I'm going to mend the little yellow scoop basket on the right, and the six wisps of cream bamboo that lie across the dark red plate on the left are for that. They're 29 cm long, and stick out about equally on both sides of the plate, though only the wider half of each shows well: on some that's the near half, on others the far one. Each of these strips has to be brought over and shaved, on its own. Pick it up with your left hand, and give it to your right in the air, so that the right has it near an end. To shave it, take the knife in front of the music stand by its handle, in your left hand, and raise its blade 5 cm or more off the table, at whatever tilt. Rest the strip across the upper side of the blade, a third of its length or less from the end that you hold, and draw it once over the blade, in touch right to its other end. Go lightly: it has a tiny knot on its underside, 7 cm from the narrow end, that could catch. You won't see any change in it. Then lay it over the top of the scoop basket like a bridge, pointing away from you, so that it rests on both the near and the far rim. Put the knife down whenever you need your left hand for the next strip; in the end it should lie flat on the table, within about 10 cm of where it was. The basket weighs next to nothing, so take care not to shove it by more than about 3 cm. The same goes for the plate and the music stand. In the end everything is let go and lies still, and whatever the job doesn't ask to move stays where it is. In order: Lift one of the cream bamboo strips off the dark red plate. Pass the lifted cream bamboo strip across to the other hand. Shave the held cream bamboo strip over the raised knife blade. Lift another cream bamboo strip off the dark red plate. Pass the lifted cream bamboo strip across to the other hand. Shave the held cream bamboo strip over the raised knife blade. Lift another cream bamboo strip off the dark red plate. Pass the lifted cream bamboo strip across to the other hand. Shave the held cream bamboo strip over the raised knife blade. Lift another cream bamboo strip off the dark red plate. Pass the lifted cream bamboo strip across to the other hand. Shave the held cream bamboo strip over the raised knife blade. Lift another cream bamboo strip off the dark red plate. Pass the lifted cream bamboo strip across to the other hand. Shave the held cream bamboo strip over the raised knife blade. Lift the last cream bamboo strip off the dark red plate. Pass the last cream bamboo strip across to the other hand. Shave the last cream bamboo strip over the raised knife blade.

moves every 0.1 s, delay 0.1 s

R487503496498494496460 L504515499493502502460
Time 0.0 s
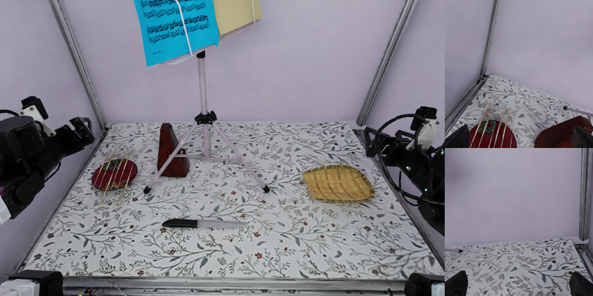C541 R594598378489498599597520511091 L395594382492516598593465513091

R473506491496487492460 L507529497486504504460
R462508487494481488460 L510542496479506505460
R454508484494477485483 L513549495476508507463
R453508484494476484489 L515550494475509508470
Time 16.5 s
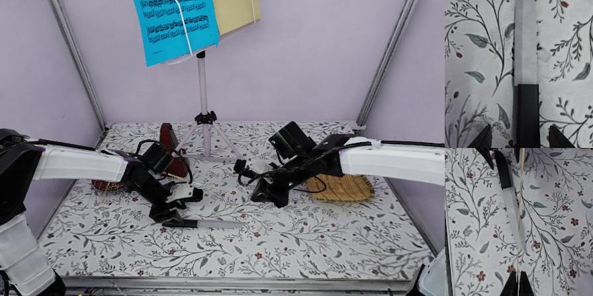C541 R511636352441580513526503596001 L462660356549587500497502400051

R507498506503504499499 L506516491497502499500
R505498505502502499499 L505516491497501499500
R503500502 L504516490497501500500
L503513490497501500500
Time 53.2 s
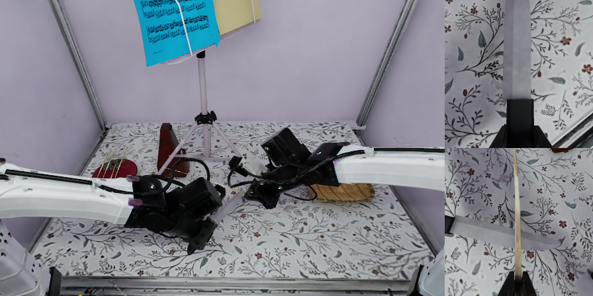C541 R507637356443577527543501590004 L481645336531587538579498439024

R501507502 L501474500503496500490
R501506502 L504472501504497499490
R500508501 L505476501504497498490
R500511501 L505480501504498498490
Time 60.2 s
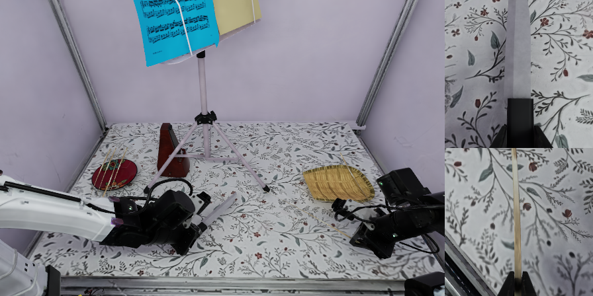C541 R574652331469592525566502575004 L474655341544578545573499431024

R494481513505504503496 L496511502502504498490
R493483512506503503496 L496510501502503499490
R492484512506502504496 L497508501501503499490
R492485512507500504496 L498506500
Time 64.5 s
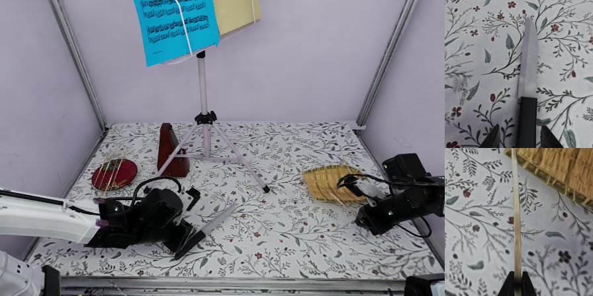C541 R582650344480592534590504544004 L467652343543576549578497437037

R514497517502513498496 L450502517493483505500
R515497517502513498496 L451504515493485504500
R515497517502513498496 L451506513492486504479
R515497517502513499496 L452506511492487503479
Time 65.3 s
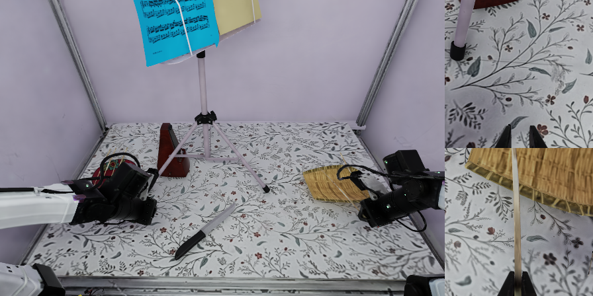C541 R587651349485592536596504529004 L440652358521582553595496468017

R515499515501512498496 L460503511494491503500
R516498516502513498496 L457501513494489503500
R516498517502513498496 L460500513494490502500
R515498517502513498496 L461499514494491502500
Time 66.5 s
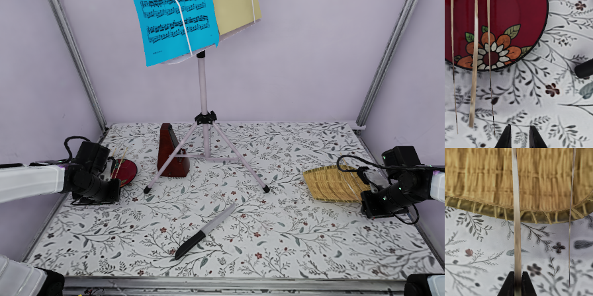C541 R592654355493593536599504509004 L406655372499589546600499505017

R511497510502508498496 L489496507497499500500
R511497509502507498496 L492496504497499500500
R510496510502507498496 L493496504
R510496509502507498496 L494496504497500500500
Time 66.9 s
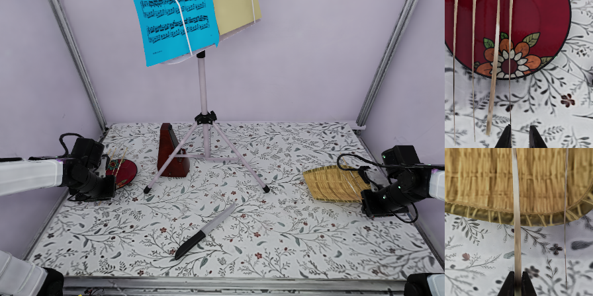C541 R593654356494593536600504506004 L402655374496589545599499510017

R510496509502507498496 L494496505498500500500
R510496509503506497496 L495496505498500500500
R510496509502506497496 L497496503
R509496508502505497496 L499495502
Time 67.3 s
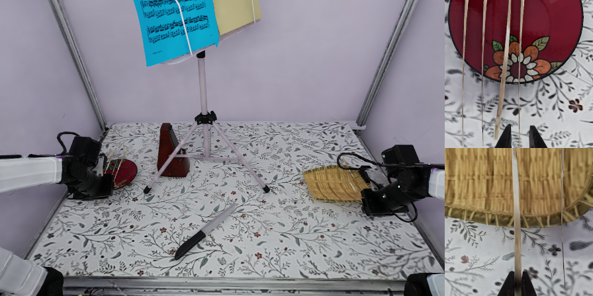C541 R593654356495593536600504504004 L400655375495590544599500513017

R509497507502505498496 L501495502
R508497507502505498496 L501495502
R508497507502505498496 L501495502
R507497506502504498496 L501495501
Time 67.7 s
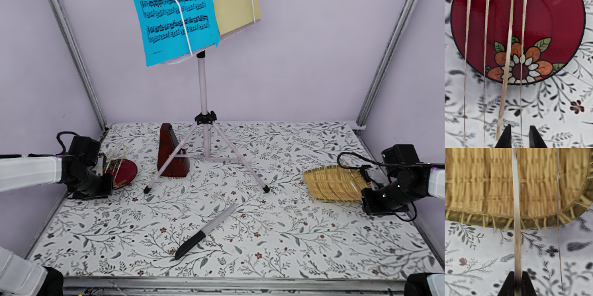C541 R594654357496593537600503503004 L399655375495590544599500513017

R505497504502503499496 L501496501
R503498502 L501499499
L501501498
hold
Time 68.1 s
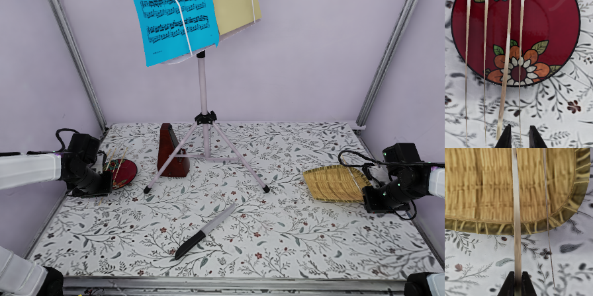C541 R596654358498592538600502500004 L400654376495590543599500511017

hold
hold
hold
R500505500500499499496 L500506505
R501510501 L499512508
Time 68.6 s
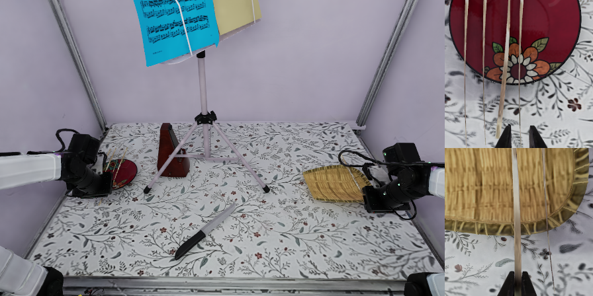C541 R596654358499592538600502499004 L400654375496591542599500511017

R502514501499500498496 L499515510
R502518498498500498496 L499513512502499500500
R501520494496500498496 L500508511503499500500
R501520492496499498496 L500507510503499500500
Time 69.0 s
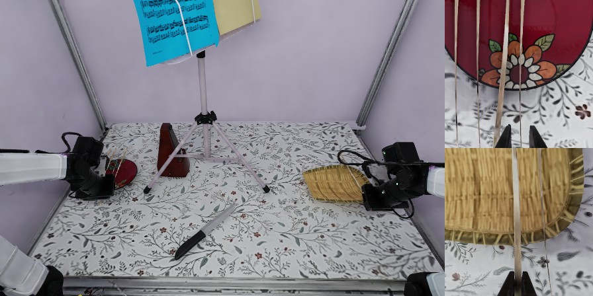C541 R596654361500591541600501499004 L399659377495592540599500511017

R500520491496499498496 L500506509503499500500
R500520491496499498496 L500506509503499500500
R500520490496499498496 L499506508503499500500
R499519490495499499496 L499505507503499500500
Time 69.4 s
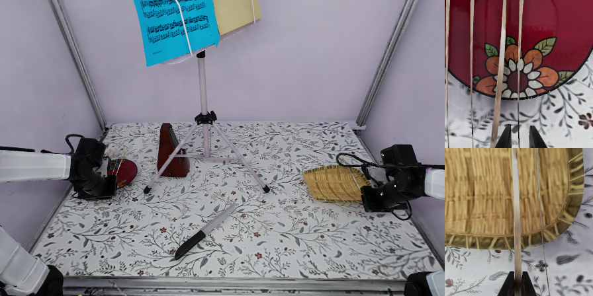C541 R597656361502591541600499498004 L400661378495592540599500511017

R498518490495499499496 L499504507503499500500
R498516490495499499496 L499502505503499500500
R498515489496499499496 L499502504
R498514489496499500496 L499501503
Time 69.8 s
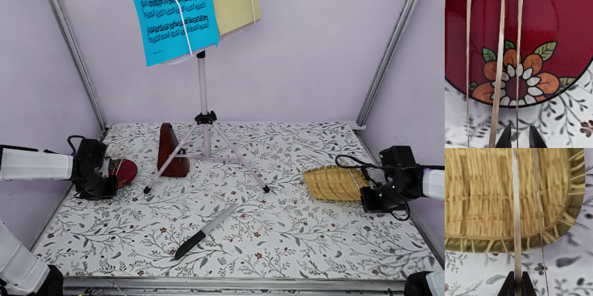C541 R598657362502591541600498498004 L400662380495591541599500511017

R497514488495499500496 L499501502
R497513488495498500496 L499501501
R497512490496498500496 L499502501
R498509492497499500496 L499502500
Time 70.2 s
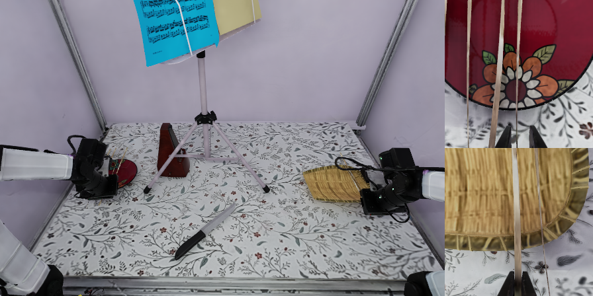C541 R598659360502592540600498498004 L400662380496591542599500511017

R499504496 L499502499
L498503497
L498503496
L499503497
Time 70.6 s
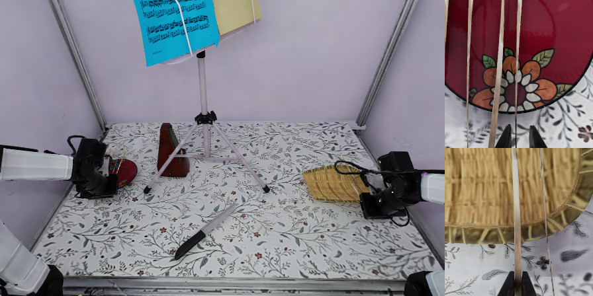C541 R597661358502593537600498498004 L400662381496590543599499511017

L499501498
hold
hold
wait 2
R499499501500500500514 L500500500500500500483
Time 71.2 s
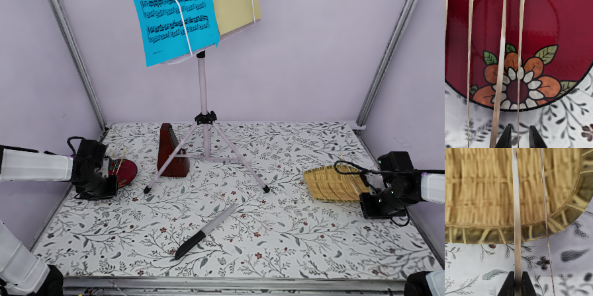C541 R597661358502593537600498498004 L399662380495590542599500512017

R500499501500500500509 L500500500500500500483
R500499501500500500507 L500500500500500500493
hold
hold
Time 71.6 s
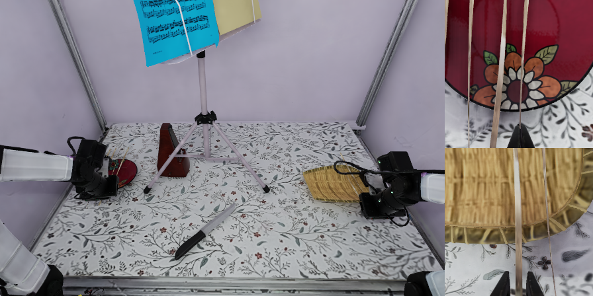C541 R597661358502593538600498498013 L399662380495590542599500512001

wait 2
R497482494501495500500 L502483491
R493464487501490501500 L503467483500502500500
R483461487502486502500 L505463469500506500500
R474463490503483503500 L507466460500509500500
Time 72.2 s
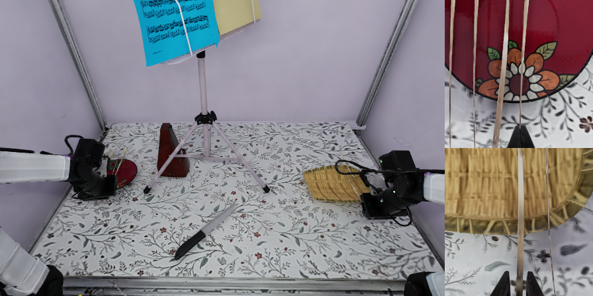C541 R596654357501592540600497504013 L399656377495590544599500512001

R467478490500482503500 L509478452498512500500
R472492488497486503500 L510494456494512500500
R473491491498487503500 L513497456494514500500
R472487495500487504500 L514495456495516500500
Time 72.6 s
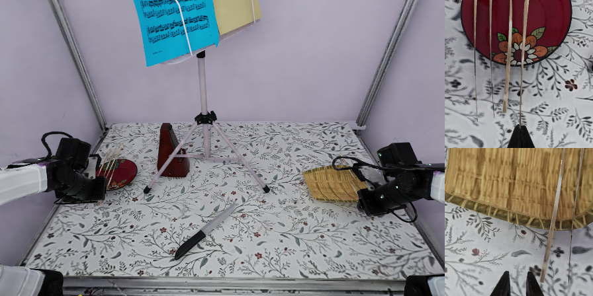C541 R589651355494592539598498518013 L399650368497589546600500507001

R466484497502484504500 L515493449496518500500
R471484498502487504500 L513493458496515499500
R472485497502487504522 L513494458495515499500
R471484497502487504522 L514497455494516500500
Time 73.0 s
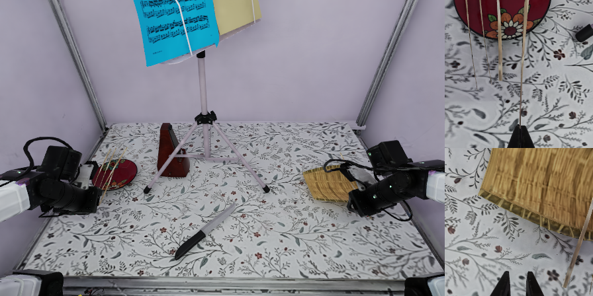C541 R580648354487591538595500532020 L401645356502588548600500495001

R466483497503485504515 L515496448494518500500
R472485498502487504500 L513496455495515500500
R469484498502486504500 L516495456494518500500
R464484497502483504500 L521497456493522501500
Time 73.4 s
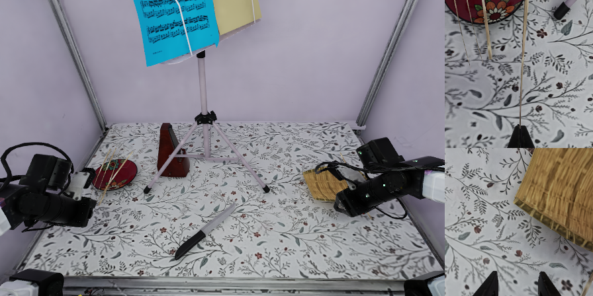C541 R572645354480590538589501545034 L404641345507587549599501484001

R465485497501484504500 L521498460493521501500
R460485495501481504500 L525494468494523500500
R460485495501481504500 L527491477495524500500
R466486495501484504500 L524490485496521500500
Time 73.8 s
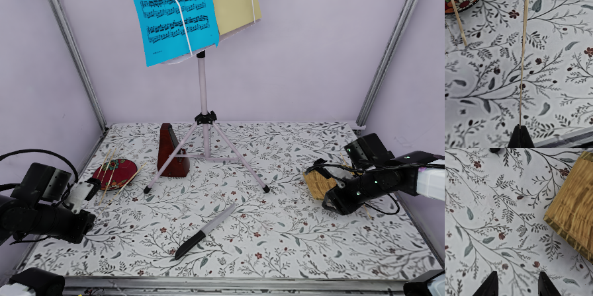C541 R561642354472589536580501560034 L410641335515589543594501465001

R462485494501482505500 L528486492498523499500
R461484494501480505500 L530485496499524499500
R466485495501483504500 L527486497499521499500
R462484493501481504500 L531485499500523499500
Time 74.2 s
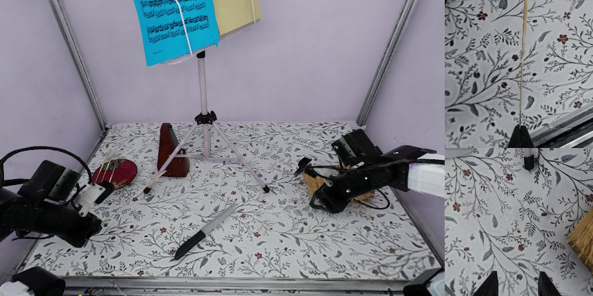C541 R550639353464588532568502573034 L417639334522591536585501447001

R461483492501480504500 L533483500501525498500
R467485493500483504500 L530483501502522497500
R463484492500481504500 L533482503502524497500
R462484490500479504500 L536481503502526496500
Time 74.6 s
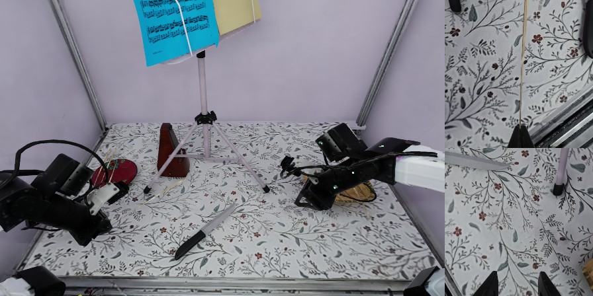C541 R541636352458586528556501583034 L422638333526592531575501434001

R468485491500482504500 L532482503502523496500
R464484489500480505500 L534482503502523496500
R463483488500479505500 L534482502503524496500
R468485489500482504500 L531481501503521495500
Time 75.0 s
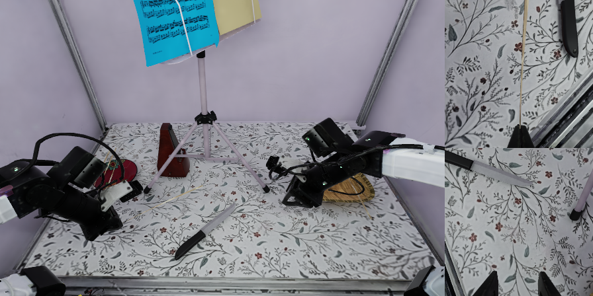C541 R532632351452585521541501591034 L429637334530592524562500422001

R463484488500480504500 L531481501503521495500
R463484487500478504500 L530482501502521495500
R469485489500482504500 L526484499502518496500
R466484487500480504500 L526484500502518496500
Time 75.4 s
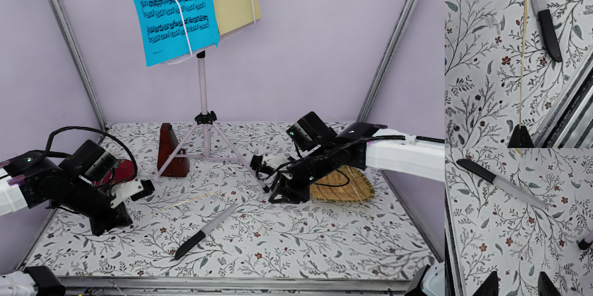C541 R519628350446583513522499598034 L436634335534592518547500412001

R465484485500478504500 L524485498502517496500
R470485488499482503500 L521485499501515495500
R467485487499480504500 L520486498501514495500
R469486485498480503500 L519486498501513495500
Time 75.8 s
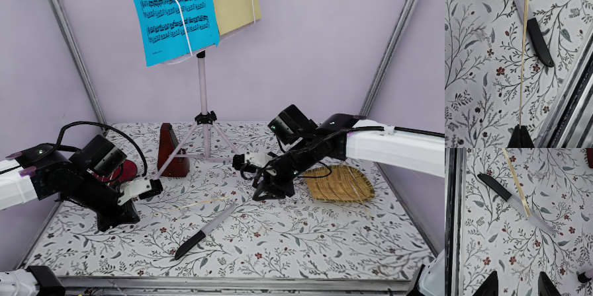C541 R511625349443582506507497600034 L440633336536592515539500408001

R475487486498483503500 L517487498501511496500
R477498486498487503500 L516487497501510496500
R484508486497492501500 L514488497501509496500
R484512488497494501500 L513489497501508496500
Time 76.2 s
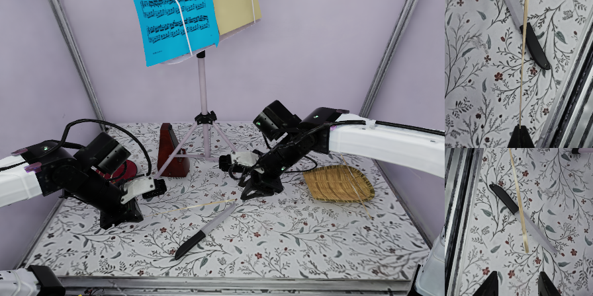C541 R503624347442581499493496600034 L442632336537592513533500406001

R486510491497496502500 L512489497500507496500
R487507494498497503500 L511489497500506496500
R489505496498498503500 L511489497500506495500
R489507495498498503500 L510489497501506496500
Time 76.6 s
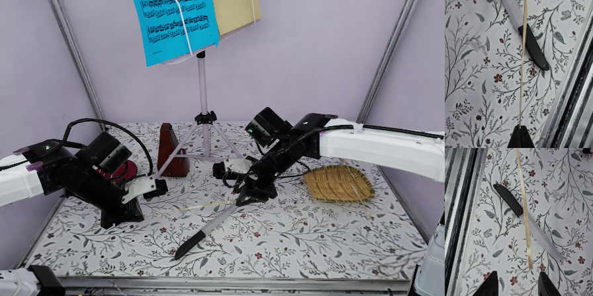C541 R500627346442582497490497599034 L442632336537592513532500405001

R489510494497498502500 L509491496500505496500
R490510494497499502500 L506495497500503498500
R491511494497499501500 L502498497
R492511494497500501500
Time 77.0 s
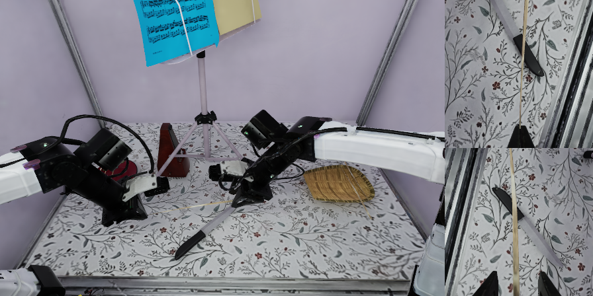C541 R497628346441581497489496599034 L445630335541590512528500404001

R494511494497500501500
R497509494496500501500
R499507495497500500500
R499505495497500500500
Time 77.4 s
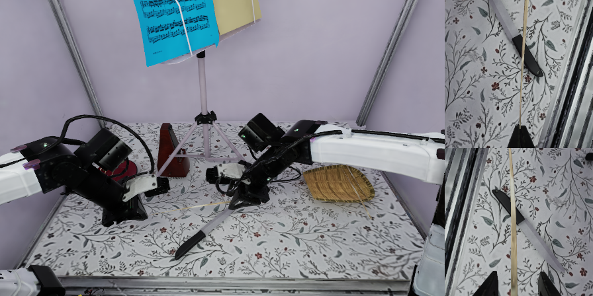C541 R496630346441581497488495599034 L445630335542590512527500404001

R499505495496500500500
R499505495496500500500
R499505495497500500500
R500503495
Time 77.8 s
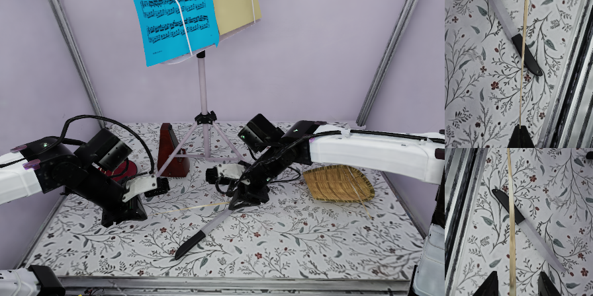C541 R495631346441581496489497599034 L445630335541590511527499404001

R500502496
R499499497
R499498499
R499498500
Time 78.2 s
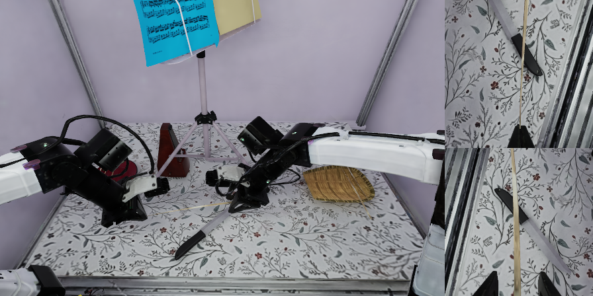C541 R495632345441581495489498599034 L445630335541590511527499404001

R500498500
hold
hold
R500499500500500500465
R500499500500500500465
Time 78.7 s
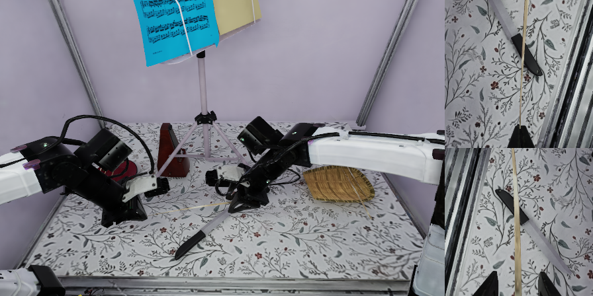C541 R495631344441581494489499599027 L445630335541590511527499404001

R500499500500500500481
hold
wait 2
L500500501500500500524
L500500501500500500524
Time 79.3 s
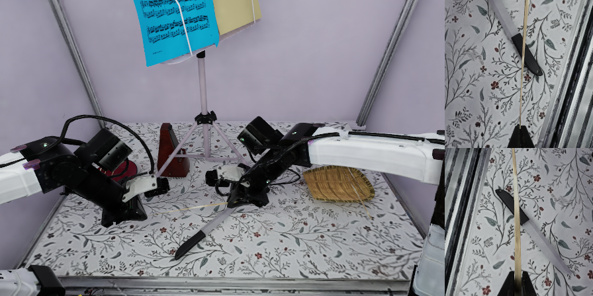C541 R495631344441581494488499599004 L445630335541590511527499404003

L500500501500500500519
hold
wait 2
R508510503500503501496 L498496500
R515521505500507501496 L495491499
